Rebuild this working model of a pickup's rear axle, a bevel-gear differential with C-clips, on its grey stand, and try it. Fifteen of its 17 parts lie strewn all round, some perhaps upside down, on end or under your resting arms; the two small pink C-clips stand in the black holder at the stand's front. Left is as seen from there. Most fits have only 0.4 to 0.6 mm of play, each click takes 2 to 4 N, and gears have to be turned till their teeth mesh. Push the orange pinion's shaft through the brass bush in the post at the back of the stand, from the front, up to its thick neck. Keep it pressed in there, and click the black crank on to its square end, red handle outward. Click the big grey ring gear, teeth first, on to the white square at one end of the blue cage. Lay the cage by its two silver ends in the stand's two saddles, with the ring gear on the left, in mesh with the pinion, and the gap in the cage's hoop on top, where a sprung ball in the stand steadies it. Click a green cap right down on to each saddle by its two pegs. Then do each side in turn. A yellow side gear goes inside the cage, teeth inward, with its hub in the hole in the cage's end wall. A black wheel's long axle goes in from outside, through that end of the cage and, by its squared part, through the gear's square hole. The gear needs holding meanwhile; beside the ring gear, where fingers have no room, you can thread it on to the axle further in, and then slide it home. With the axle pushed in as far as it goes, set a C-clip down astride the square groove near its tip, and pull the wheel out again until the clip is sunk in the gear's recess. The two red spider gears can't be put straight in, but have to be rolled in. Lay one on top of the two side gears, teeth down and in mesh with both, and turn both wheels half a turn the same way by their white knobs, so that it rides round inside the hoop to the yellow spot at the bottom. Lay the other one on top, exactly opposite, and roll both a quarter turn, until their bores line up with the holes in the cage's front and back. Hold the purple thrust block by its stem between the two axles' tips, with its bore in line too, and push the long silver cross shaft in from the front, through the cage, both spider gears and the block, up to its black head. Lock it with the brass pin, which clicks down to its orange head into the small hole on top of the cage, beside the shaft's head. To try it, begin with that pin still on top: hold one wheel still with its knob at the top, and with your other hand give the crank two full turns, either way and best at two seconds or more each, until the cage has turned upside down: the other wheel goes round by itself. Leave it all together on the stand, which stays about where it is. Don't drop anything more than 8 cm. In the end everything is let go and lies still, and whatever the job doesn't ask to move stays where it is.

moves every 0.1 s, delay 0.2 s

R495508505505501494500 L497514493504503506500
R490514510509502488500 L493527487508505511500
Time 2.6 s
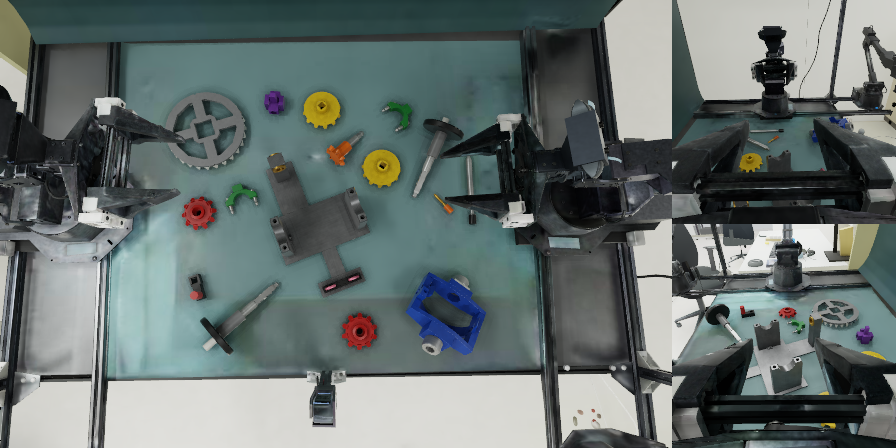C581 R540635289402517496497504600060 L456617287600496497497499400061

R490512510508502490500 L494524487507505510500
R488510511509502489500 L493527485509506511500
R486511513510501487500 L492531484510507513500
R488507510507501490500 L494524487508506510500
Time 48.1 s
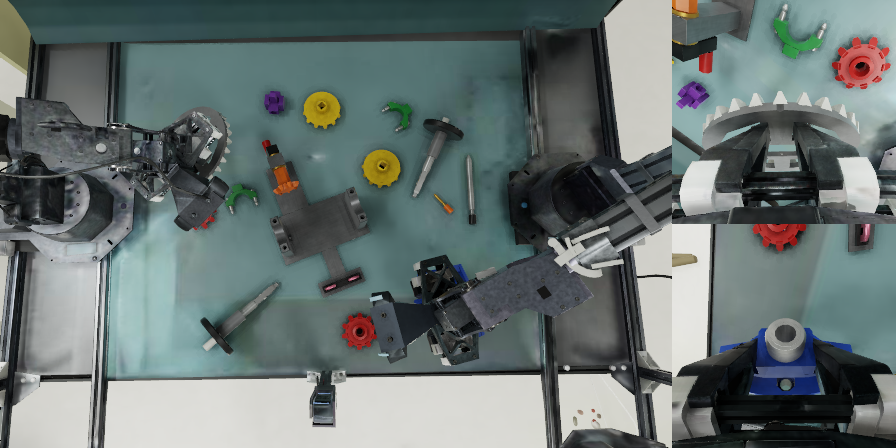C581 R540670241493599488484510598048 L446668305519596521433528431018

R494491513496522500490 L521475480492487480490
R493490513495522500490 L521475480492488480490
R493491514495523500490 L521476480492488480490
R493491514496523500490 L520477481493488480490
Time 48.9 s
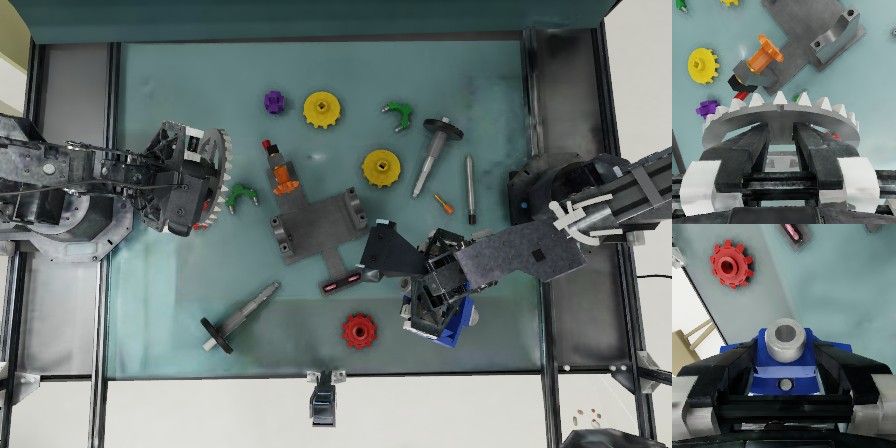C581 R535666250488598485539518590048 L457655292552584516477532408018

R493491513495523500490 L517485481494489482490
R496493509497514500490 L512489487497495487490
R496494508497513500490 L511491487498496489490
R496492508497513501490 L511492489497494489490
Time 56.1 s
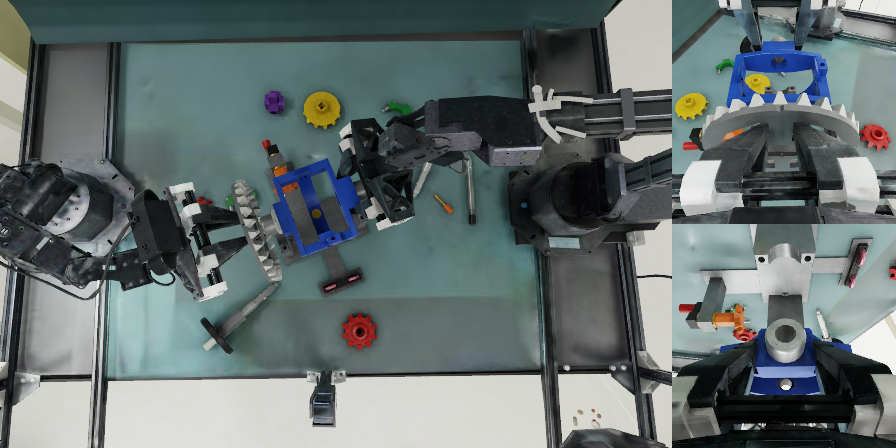C581 R507653287458589485534500406048 L475642273584544531535499407018

R502498501 L502502501
R501498501 L502502501
L502502502
hold
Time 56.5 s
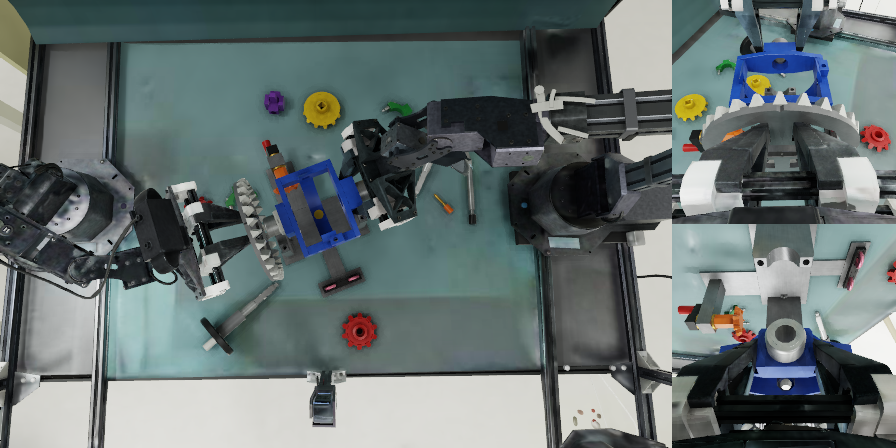C581 R508653286457589485535501406048 L475642273584544532535499407018

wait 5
L502501501
L505502502500501499490
L507502503499501498490
L505501502
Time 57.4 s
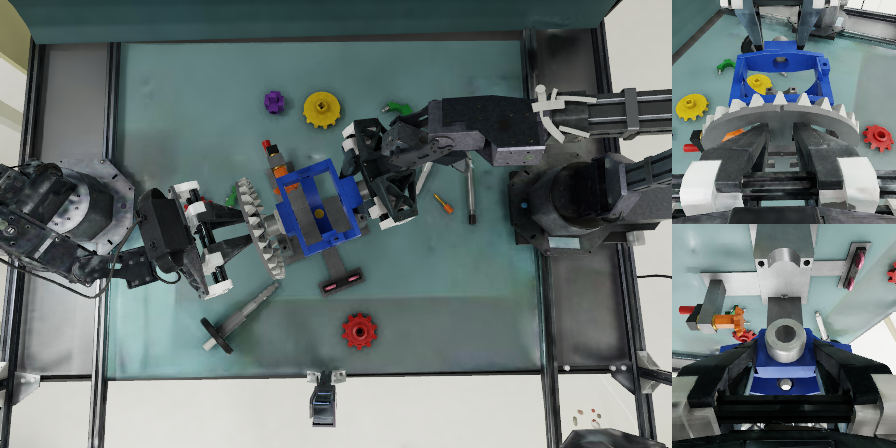C581 R508653287457589485534501406048 L476643274584544532535500406018

L503502502
L503501501
L504501502
L504500502
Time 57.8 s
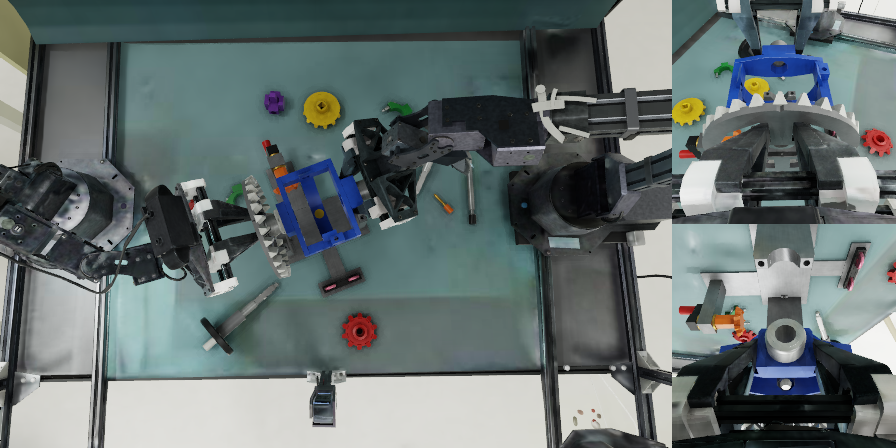C581 R508653287457589485534501406048 L478643274585544531535499406018

L503499501
hold
hold
hold
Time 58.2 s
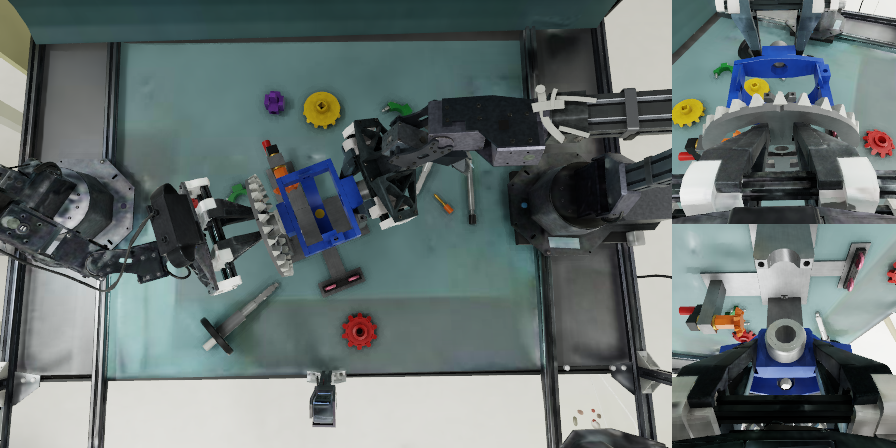C581 R508653287458589485534501406048 L479643275584544531535499406018

hold
hold
L502499501
L505499502
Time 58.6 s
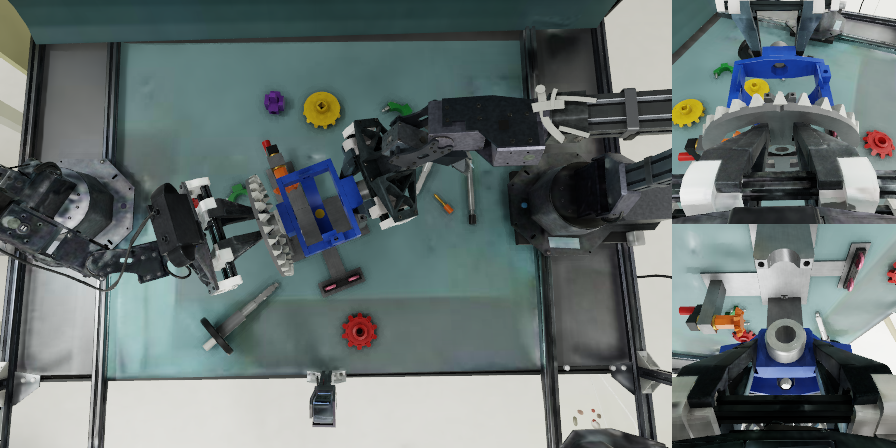C581 R508653287458589485534501406048 L479643275585544531535499406018

L507500502
L507500503
L507500502
L506499502
L506499502
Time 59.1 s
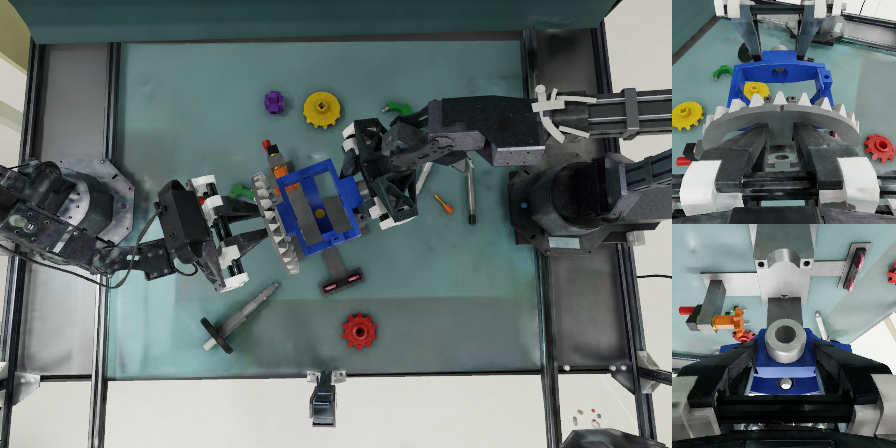C581 R508653287458589485534501406048 L481643276585544531535499406018

L506499502
L506500502
L505500502
L504499502
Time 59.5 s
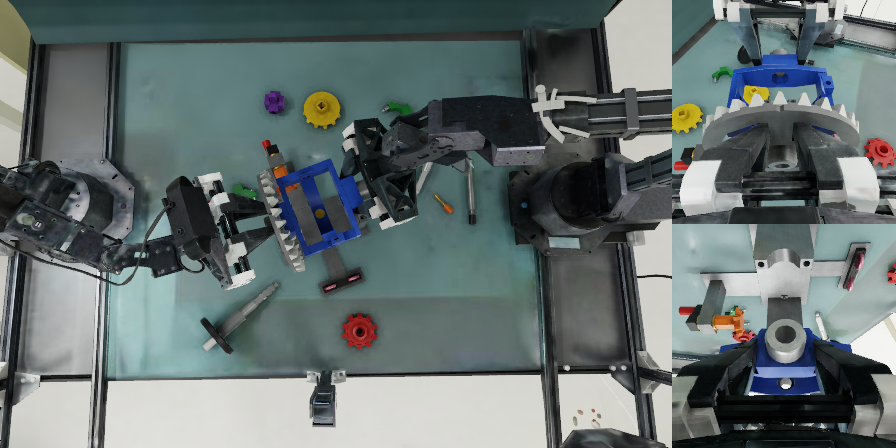C581 R508653287458589485534501406048 L483643277584544531535498406018

L502499501
L500499500
L499498500
L497498499
L496499498
L496499497
L496499498
